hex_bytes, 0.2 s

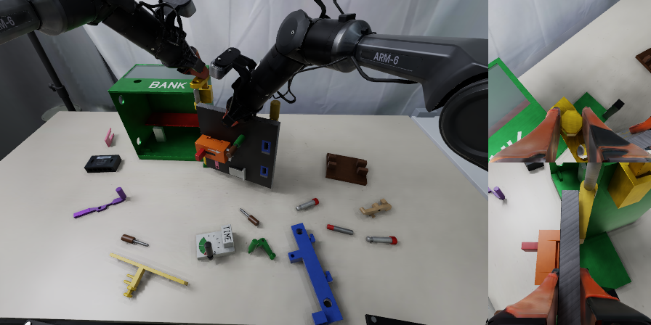R -32 276 424, -54 80 26, 42 -1 91, 16. L -101 199 505, 50 70 51, 69 3 -73, 18. Camera 481, 0 70 72, 100 0 0

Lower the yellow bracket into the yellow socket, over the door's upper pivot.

800800800800800800FFF7E47F782E800800800FFF
